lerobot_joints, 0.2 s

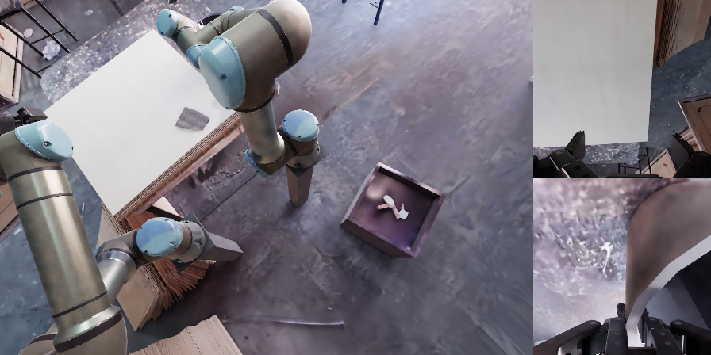R joints 89 -88 122 -129 -125 95, 452 -313 157, 5 -58 -81, 99 -8 12, 15. L joints 72 -128 111 -103 -82 -15, 369 341 425, 50 0 -87, 1 100 1, 88. Camera -314 10 990, 30 -11 -95, -62 -78 -10
{"right_j1.pos": 88.5, "right_j2.pos": -88.0, "right_j3.pos": 122.2, "right_j4.pos": -128.9, "right_j5.pos": -125.3, "right_j6.pos": 94.8, "right_grip.pos": 17, "left_j1.pos": 72.3, "left_j2.pos": -127.7, "left_j3.pos": 111.5, "left_j4.pos": -103.0, "left_j5.pos": -81.9, "left_j6.pos": -14.5, "left_grip.pos": 100}

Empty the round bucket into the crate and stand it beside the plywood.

{"right_j1.pos": 88.5, "right_j2.pos": -87.8, "right_j3.pos": 122.5, "right_j4.pos": -129.3, "right_j5.pos": -125.3, "right_j6.pos": 94.7, "right_grip.pos": 0, "left_j1.pos": 72.3, "left_j2.pos": -127.7, "left_j3.pos": 111.5, "left_j4.pos": -103.0, "left_j5.pos": -81.9, "left_j6.pos": -14.5, "left_grip.pos": 100}
